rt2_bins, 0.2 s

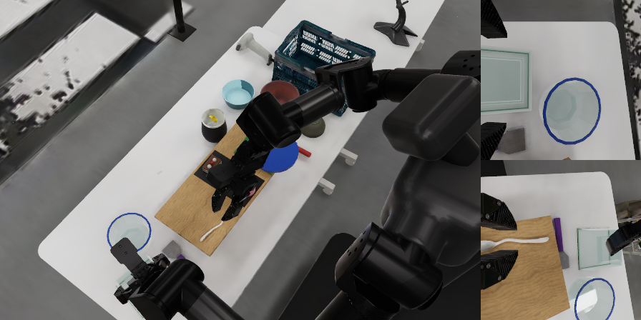R 422 152 169, 12 49 -86, 97 -25 0, 26. L 519 413 113, 52 -10 -85, -21 -98 -1, 102. Camera 91 552 1332, 28 -42 -86, -83 -55 0

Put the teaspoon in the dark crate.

0 128 127 126 128 128 129 188 128 128 128 128 128 128 0
